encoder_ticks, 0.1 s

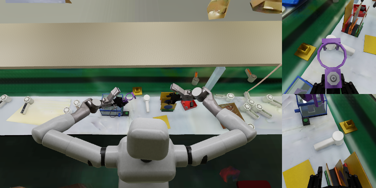R joints 96 72 -108 -101 58 17 43, 446 -182 190, 25 68 -69, 95 -32 2, 47. L joints 69 111 -45 -112 -75 7 -17, 444 143 171, 41 -71 -57, -87 -50 0, 30. Camera -139 25 1234, 52 -1 -85, -1 -100 0
3142,2865,815,898,2703,2245,2534,47,2833,3309,1541,773,1196,2126,1850,30

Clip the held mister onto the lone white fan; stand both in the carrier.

3124,2889,825,781,2782,2317,2339,48,2833,3309,1541,773,1196,2126,1850,0
